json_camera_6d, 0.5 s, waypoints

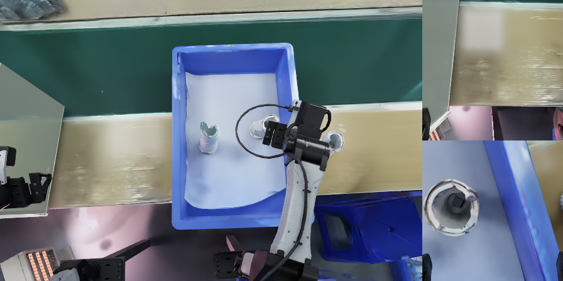R 225 -15 795, 10 -15 98, 97 24 -6, 97. L -445 94 648, -2 -23 97, 100 -7 0, 98. Camera 965, 0 -25 -97
{"right": {"position": [0.225, -0.015, 0.795], "rotation": [0.222, -0.960, -0.173, 0.970, 0.236, -0.063], "gripper": 0.097}, "left": {"position": [-0.445, 0.094, 0.648], "rotation": [-0.068, -0.971, -0.227, 0.998, -0.070, 0.000], "gripper": 0.098}}

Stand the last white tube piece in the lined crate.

{"right": {"position": [0.397, -0.001, 0.813], "rotation": [0.559, -0.809, -0.180, 0.798, 0.584, -0.148], "gripper": 0.098}, "left": {"position": [-0.445, 0.094, 0.648], "rotation": [-0.068, -0.971, -0.229, 0.998, -0.070, 0.000], "gripper": 0.098}}
